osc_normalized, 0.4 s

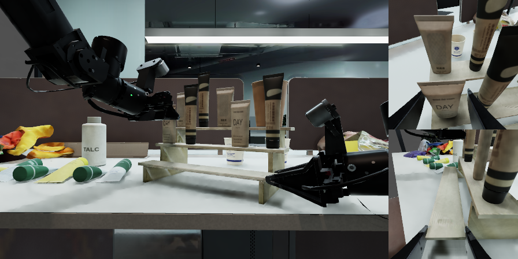R 317 -134 39, 54 83 -17, 84 -55 -1, 49. L 495 68 143, 73 -61 -29, -64 -77 0, 51. Camera -38 -5 116, 100 2 0, 2 -100 0

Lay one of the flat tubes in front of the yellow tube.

[0.000, 0.000, 0.000, 0.000, 0.000, 0.000, 0.05, 0.028, -0.020, -0.001, -0.007, -0.001, -0.001, -0.01]
